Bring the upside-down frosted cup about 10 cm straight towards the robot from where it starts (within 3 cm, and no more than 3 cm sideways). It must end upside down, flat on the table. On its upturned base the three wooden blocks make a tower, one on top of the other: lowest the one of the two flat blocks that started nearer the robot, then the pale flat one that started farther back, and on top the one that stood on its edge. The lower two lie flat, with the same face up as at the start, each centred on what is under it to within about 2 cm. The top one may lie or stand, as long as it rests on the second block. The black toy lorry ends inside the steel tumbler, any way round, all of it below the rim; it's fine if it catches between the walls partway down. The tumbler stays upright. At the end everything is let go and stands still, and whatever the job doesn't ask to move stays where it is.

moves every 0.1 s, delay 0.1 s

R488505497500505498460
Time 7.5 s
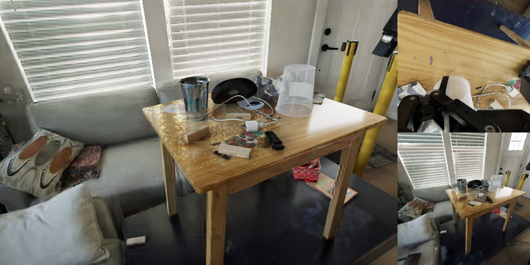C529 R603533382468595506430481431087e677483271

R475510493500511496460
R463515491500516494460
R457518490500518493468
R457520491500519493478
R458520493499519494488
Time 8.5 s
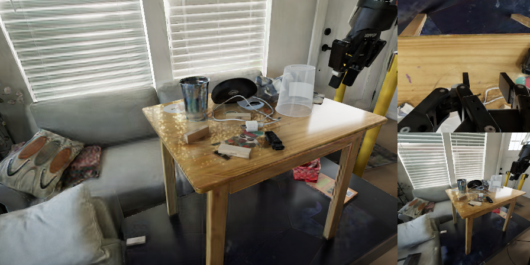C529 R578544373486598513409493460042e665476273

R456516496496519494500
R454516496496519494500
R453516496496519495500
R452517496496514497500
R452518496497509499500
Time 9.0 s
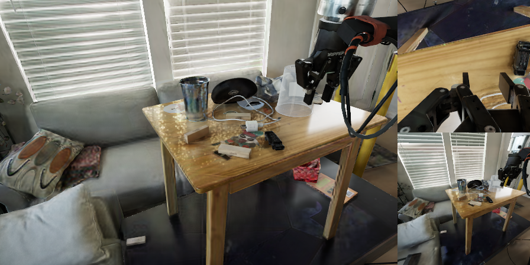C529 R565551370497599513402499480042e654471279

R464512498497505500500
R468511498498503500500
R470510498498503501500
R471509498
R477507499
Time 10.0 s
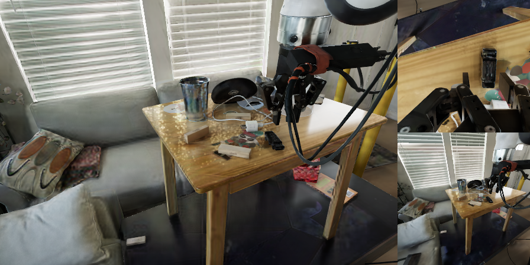C529 R547561366499599510401500486042e642466291

R486505502
R487505502
R488504503
R490502503
R492500504
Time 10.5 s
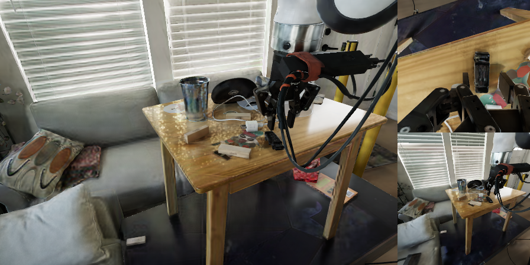C529 R544563365498600510401500487042e640465293

R494499504
R495498504
R495498504
R496498504
R497499503
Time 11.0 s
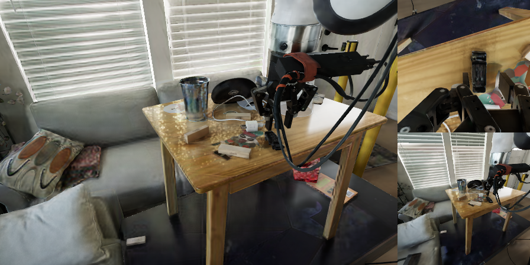C529 R543563365498599510401499487042e639465294

R499500502
hold
hold
hold
hold
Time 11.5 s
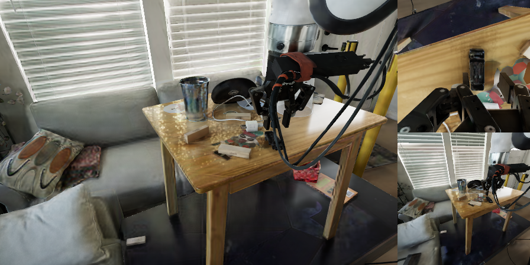C529 R542563366498599510401500488042e638465295

hold
R502508503500497499500
R502515505500494499500
R502519506500493500500
R502522505500494500500
R503520504500495500500
R503517503500496500500
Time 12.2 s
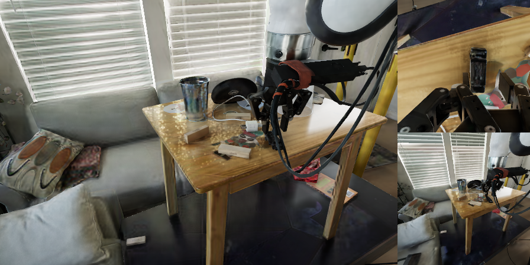C529 R542568368499599510401500484042e637464297

R503515502500497500500
R503514501
R504513501
R504513501
R504510501
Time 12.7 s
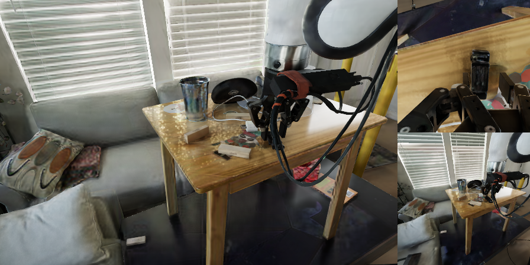C529 R542572368499599510401500483042e635464299

R504508501
R504505500
R504504500
R504504500
R504504500
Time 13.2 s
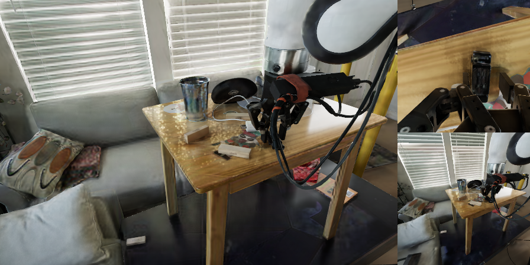C529 R542574368499599510401500483042e635464300

R503503500
R503501500
hold
hold
hold
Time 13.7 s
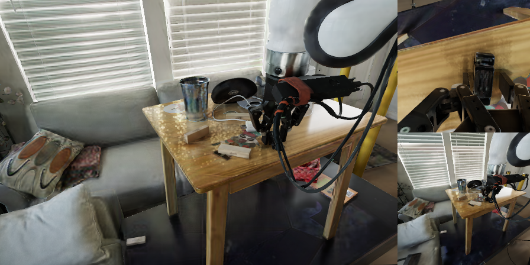C529 R542575368499599510402501482042e635464300

hold
hold
hold
hold
hold
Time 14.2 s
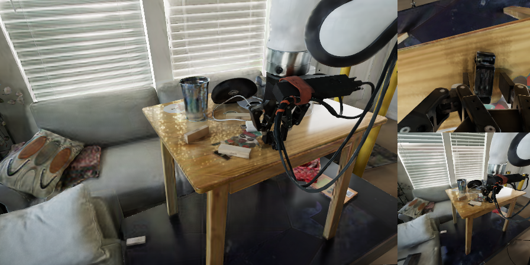C529 R543574369498599511402500481042e635464299

hold
hold
hold
R499500499499500500460
R499500499499500500460
R499500499499500500461
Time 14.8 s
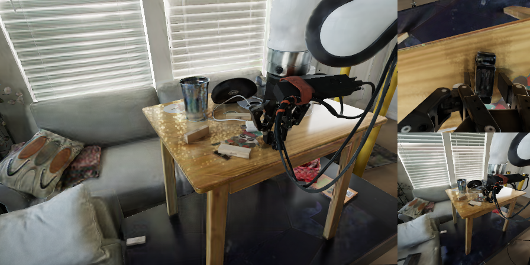C529 R543574369499599511402501481034e635464299

R499500499499500500471
R499494499499500500477
R500488498499500500477
R495476503499500500477
R490465508
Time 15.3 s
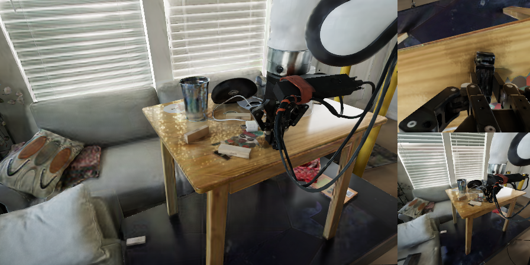C529 R543574368498599511402500481023e636464299

R484460515
R479460521
R476464525499495499490
R474468529499489499490
R472472532499485498490
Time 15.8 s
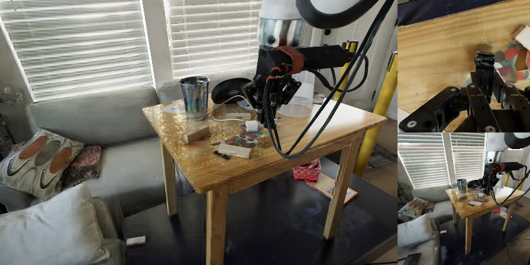C529 R538561372496599511402499480023e635464299

R471474534499483497490
R470476535499483497490
R468476535499482497490
R468477536499482497490
R468477536499482497490
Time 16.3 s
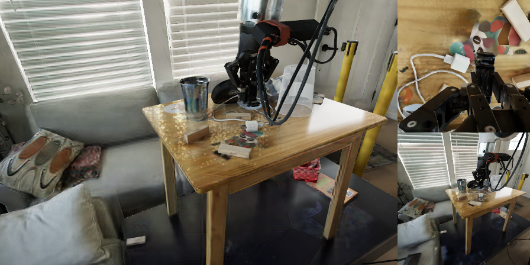C529 R527550383493599511409498458023e630464310

R467478537499482497490
R467479538499482497490
R466480539499482498490
R466481539499482498490
R466483539499483498490
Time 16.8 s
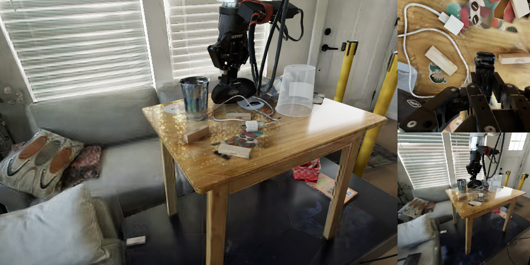C529 R517541393491599509422499438022e623466322

R465484539500483497490
R463486540500482497490
R462487539500482497490
R469493529500488498490
R471497528500493498490
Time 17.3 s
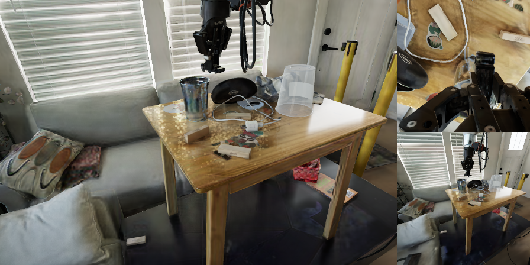C529 R507535405490599507437499422022e614472336

R474499526500497498490
R475498524
R479499521
R483504518
R486508516
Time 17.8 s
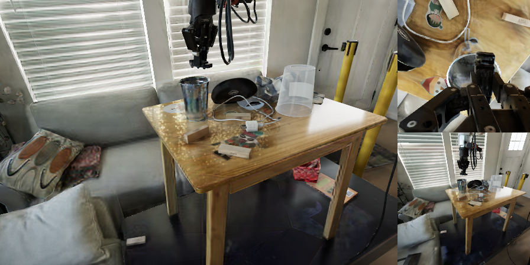C529 R499533412489599505441498419022e607479344

R489510514501501497490
R491511513502501497490
R491510512502501497490
R492510512502501497490
R492509512502501497490
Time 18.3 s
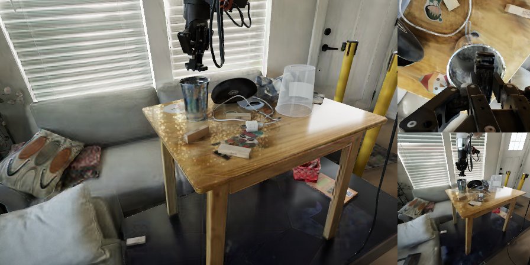C529 R496536415489599504441497419022e604482348

R494508510502501497490
R495506509502501497490
R497504507502501497490
R498503506502501497490
R498503506503501497490
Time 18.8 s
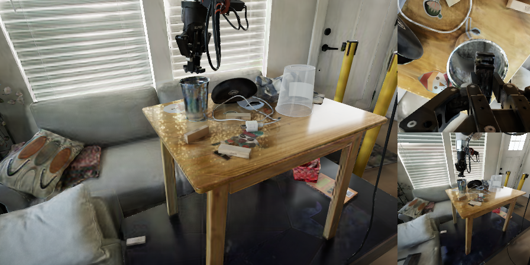C529 R495537416489599504441497419022e602484349

R498503506503501497490
R498503504
R498503503
R499501502
hold
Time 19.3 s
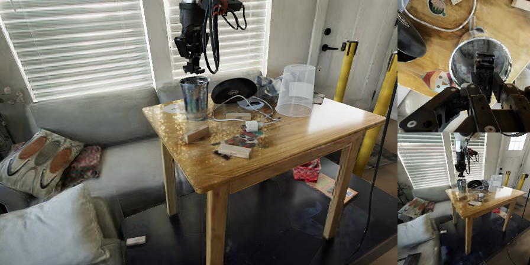C529 R495538417492600506442500419022e600486349

hold
hold
hold
hold
hold
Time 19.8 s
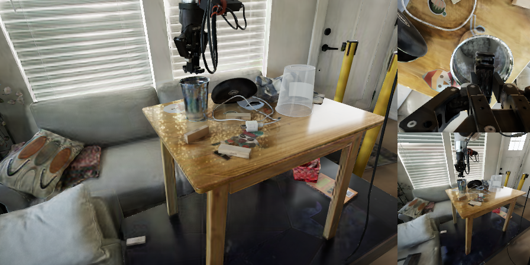C529 R494538418492599506441500420022e600486349

R500508499
R500516499
R500527499
R499532500
R499532501
R500523501
R501519501
